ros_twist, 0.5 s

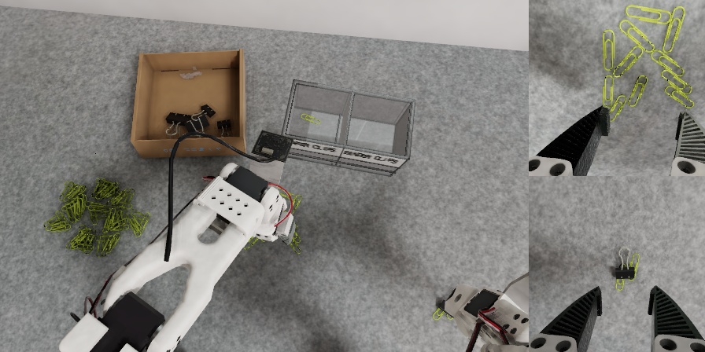R 115 -230 71, 18 -13 -98, -55 -84 1, 36. L 192 9 37, -4 1 -100, -20 -98 0, 48. Camera 113 -19 497, 31 6 -95, 10 -99 -3

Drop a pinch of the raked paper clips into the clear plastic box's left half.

right_twist: {linear: {x: -0.005, y: 0.002, z: -0.004}, angular: {x: -0.01, y: -0.01, z: -0.05}}
right_gripper: {position: 0.036}
left_twist: {linear: {x: -0.004, y: -0.002, z: -0.003}, angular: {x: -0.02, y: -0.04, z: 0.00}}
left_gripper: {position: 0.048}
